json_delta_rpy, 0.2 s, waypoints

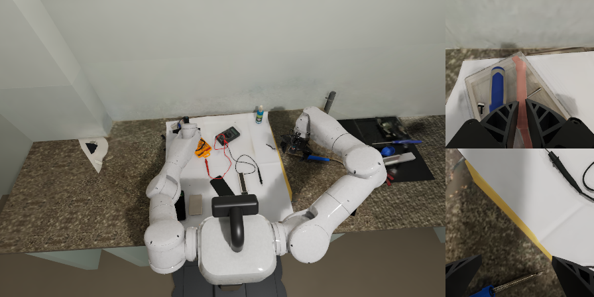R 440 -333 122, -9 7 -99, 65 76 0, 77. L 711 213 27, 68 20 -71, 15 -98 -13, 14. Camera -163 39 1138, 55 -3 -84, -6 -100 -1

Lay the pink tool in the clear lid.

{"right": {"position": {"x": 0.0, "y": 0.1, "z": 0.0}, "grip": 0.97}, "left": {"position": {"x": 2.0, "y": -1.3, "z": -7.6}, "rotation": {"roll": 0.3, "pitch": 0.2, "yaw": 0.0}, "grip": 0.00}}
